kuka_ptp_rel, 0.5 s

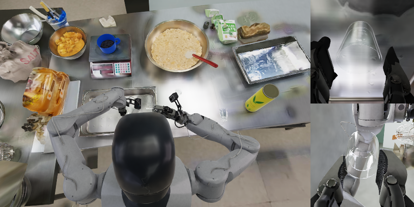R joints -35 -33 5 -100 75 -39 34, 379 -40 243, 27 90 33, 0 35 -94, 41. L joints 5 -56 7 -84 23 -37 -68, 437 165 50, 0 0 -100, -100 0 0, 65. Camera 29 -46 1209, 36 0 -93, -4 -100 -2

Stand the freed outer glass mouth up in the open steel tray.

R: GRIP(0.0)
L: PTP_REL {A1 -4.26, A2 2.11, A3 -1.40, A4 -4.00, A5 -6.47, A6 -0.05, A7 -5.64}
L: GRIP(65.8)
